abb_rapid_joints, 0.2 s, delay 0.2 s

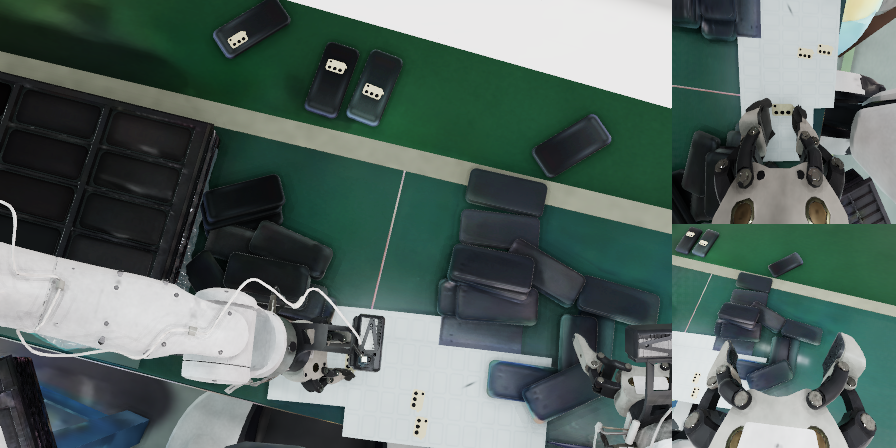R joints -121 -61 122 -133 -45 -16 49, 354 -349 163, 78 22 -58, 27 -96 0, 120. L joints 12 -50 23 -120 28 6 -29, 235 -13 68, 4 -61 -79, -99 -15 7, 26. Camera 237 2 1148, 17 4 -99, 24 -97 0
T_ROB_R: MoveAbsJ [-120.6,-60.6,122.4,-132.9,-45.1,-15.6,49.1], vmax, fine, tool0;
T_ROB_R: g_MoveTo 120.2;
T_ROB_L: MoveAbsJ [12.0,-49.9,22.8,-120.1,28.2,5.8,-29.0], vmax, fine, tool0;
T_ROB_L: g_MoveTo 26.2;

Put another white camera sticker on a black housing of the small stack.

T_ROB_L: MoveAbsJ [9.4,-38.5,16.7,-113.0,21.3,-8.2,-32.3], vmax, fine, tool0;
T_ROB_L: g_MoveTo 19.7;
